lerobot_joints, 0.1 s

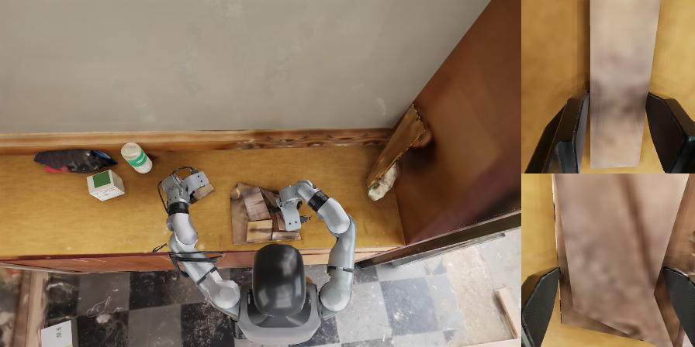R joints -106 -31 90 36 -11 -60 65, 294 -35 836, -1 0 -100, -22 98 0, 74. L joints -100 61 -114 55 -51 15 -69, 342 297 825, 9 -15 -98, -85 -52 0, 39. Camera 21 58 1888, 36 -1 -93, 1 -100 1
{"right_j1.pos": -106.3, "right_j2.pos": -31.2, "right_j3.pos": 90.0, "right_j4.pos": 36.0, "right_j5.pos": -11.2, "right_j6.pos": -59.7, "right_j7.pos": 64.6, "right_grip.pos": 90, "left_j1.pos": -100.0, "left_j2.pos": 61.3, "left_j3.pos": -114.2, "left_j4.pos": 55.1, "left_j5.pos": -50.7, "left_j6.pos": 15.3, "left_j7.pos": -69.4, "left_grip.pos": 48}

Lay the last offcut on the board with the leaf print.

{"right_j1.pos": -106.3, "right_j2.pos": -31.2, "right_j3.pos": 90.0, "right_j4.pos": 36.0, "right_j5.pos": -11.2, "right_j6.pos": -59.7, "right_j7.pos": 64.6, "right_grip.pos": 91, "left_j1.pos": -100.0, "left_j2.pos": 61.5, "left_j3.pos": -114.2, "left_j4.pos": 54.8, "left_j5.pos": -50.8, "left_j6.pos": 15.2, "left_j7.pos": -69.2, "left_grip.pos": 36}
